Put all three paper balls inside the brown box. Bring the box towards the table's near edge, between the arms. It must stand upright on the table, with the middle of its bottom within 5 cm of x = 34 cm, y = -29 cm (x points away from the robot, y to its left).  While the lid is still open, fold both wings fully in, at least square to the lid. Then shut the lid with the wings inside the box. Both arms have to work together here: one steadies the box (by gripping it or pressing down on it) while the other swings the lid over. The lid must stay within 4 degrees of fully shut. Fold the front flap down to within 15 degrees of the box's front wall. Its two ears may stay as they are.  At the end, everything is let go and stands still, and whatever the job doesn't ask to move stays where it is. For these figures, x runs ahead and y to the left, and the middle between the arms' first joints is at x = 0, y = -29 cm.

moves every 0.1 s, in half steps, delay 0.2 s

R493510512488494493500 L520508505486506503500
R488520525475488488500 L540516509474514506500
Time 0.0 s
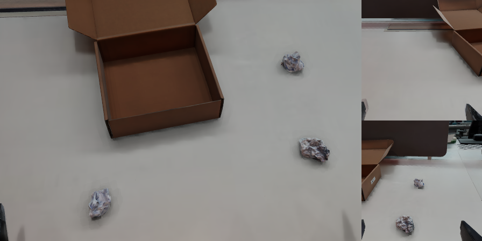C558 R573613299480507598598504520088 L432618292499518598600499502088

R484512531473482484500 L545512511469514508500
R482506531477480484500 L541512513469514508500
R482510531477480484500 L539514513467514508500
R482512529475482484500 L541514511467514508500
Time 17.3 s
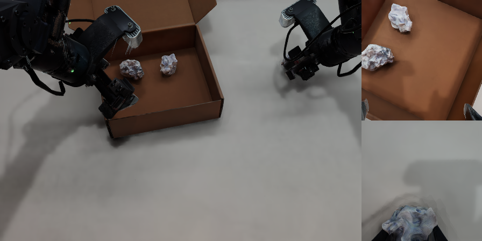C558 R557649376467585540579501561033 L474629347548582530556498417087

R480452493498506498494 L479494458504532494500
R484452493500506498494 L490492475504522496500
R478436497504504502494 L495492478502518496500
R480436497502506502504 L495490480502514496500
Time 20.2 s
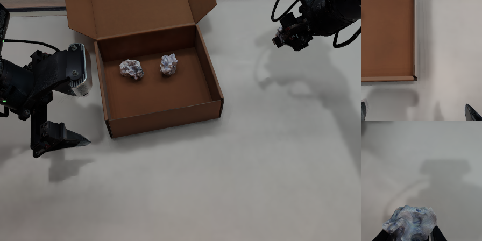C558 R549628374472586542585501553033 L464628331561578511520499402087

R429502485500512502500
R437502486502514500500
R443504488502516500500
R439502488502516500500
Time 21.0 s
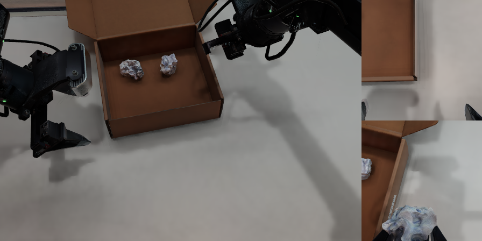C558 R521626367477585547590501543033 L464628331561578511520499402087

R441524486498512498500
R443534486498512498500
R447544486498512498500
R451550489498510498500
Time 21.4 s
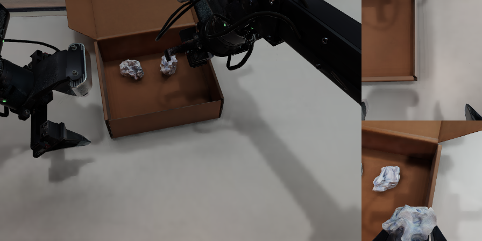C558 R508628364480585548593501537033 L464628331561578511520499402087

R453552491500508498500
R458552495500508498500
R464546498502506498500
R474540500
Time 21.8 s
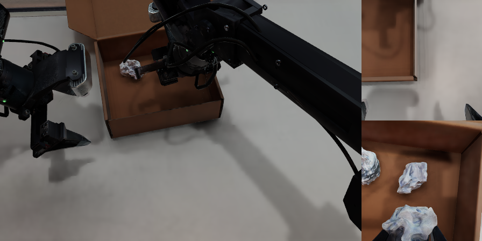C558 R498637360483586547594501534033 L464628331561578511520499402087

R488524503
R490522503
R488522503
R488526503500504498500
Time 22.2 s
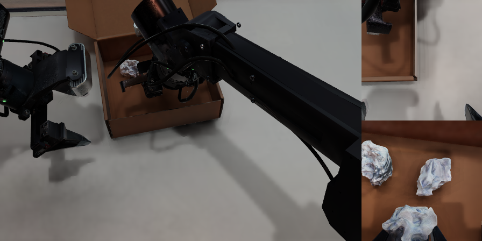C558 R494641359483586548594501533033 L464628331561578511520499402087

R488524501
R494522500
R496524500
R494524500
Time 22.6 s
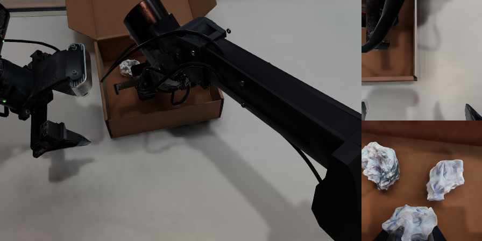C558 R491643359483586548595501532033 L464628331561578511520499402087

R494522502
R498514502
R502510504
R504510506
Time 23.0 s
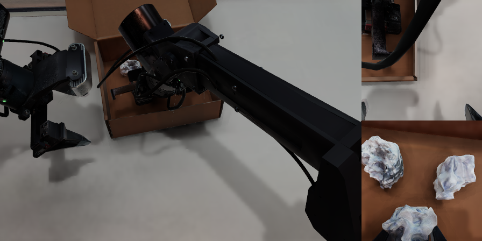C558 R490646358483586547595501532033 L464628331561578511520499402087

R504510504
R502510504
R502508504
R502508502
hold
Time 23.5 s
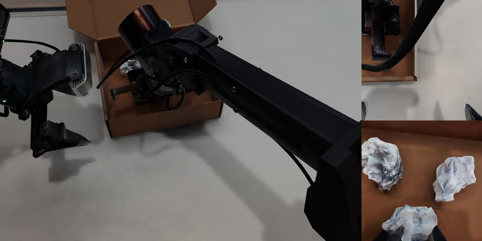C558 R490647359484586548595500531033 L464628331561578511520499402087

hold
hold
R500492500500502500530 L500500500500500500494
R500484500500502500530 L500500500500500500494
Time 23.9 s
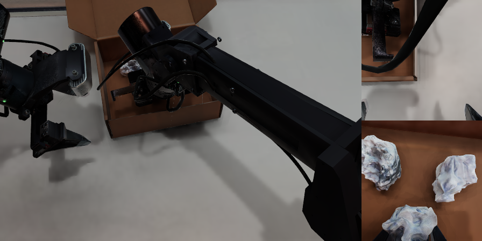C558 R490647359485586548595500531033 L464628331561578511520499402087

R522466495504492502519 L516502503500500500488
R543456491506482506500 L534504508500500500488
R550436497509476511500 L541506513500498500488
R531440510511484511500 L529506510500498500488
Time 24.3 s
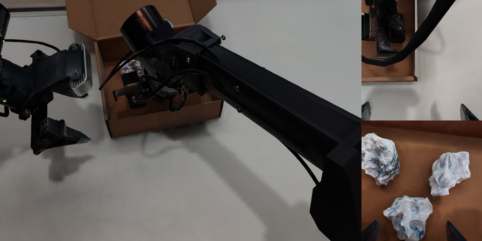C558 R494644356483587547594500535062 L466628332562578512519499402073

R530452502511476513500 L533508514500496502488
R537460488511466515500 L551508519500496502488
R549452491515460517500 L561512524500496502488
R558448502521462519500 L565512522500498502488
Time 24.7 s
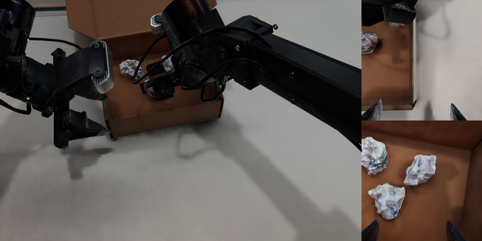C558 R502636356469582548588505547062 L474629334562577511519499402056

R559466494519460519500 L551526521500496504488
R557478490517458517500 L543538519502494504488
R559484490519456517500 L529554516502494504488
R559488488519456519500 L521564513502496502488
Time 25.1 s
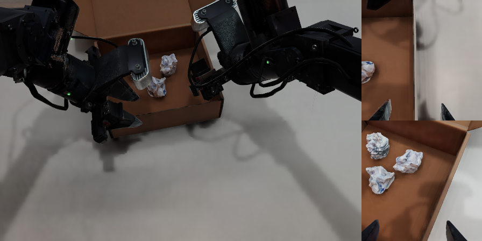C558 R516630356451573547576510565062 L486633336562577511519499402038

R559490486519458519500 L507546511500496502488
R557490486519458517500 L501520508502496502488
R549490485517462517500 L497502508502498502488
R541490485515464515500 L498502504502498504489
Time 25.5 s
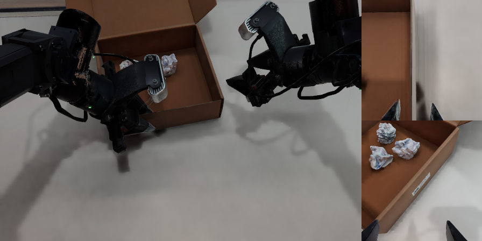C558 R530630355433563540558510580062 L489640337562577511520498402021

R531496484511470513500 L498502504502498504491
R527500484507474511500 L498504502502498504493
R519500485505478510500 L501498488500500502495
R515496485505480510500 L506490472
